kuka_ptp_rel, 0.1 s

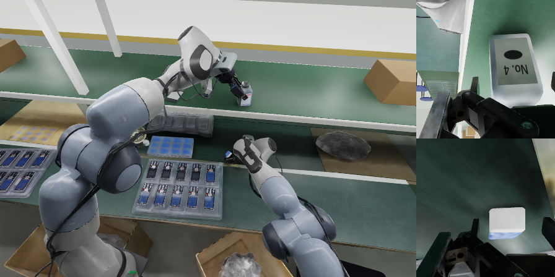R joints 39 75 -20 -48 69 138 -82, 735 109 15, 18 60 -78, -96 29 0, 78. L joints -16 20 2 -73 -38 120 60, 722 88 500, 32 -61 -73, 89 46 1, 88. Camera 3 9 987, 63 21 -75, 33 -94 2

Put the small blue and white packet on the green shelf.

R: PTP_REL {A1 0.02, A2 -0.17, A3 0.02, A4 -0.22, A5 0.04, A6 0.01, A7 -0.18}
L: GRIP(87.6)
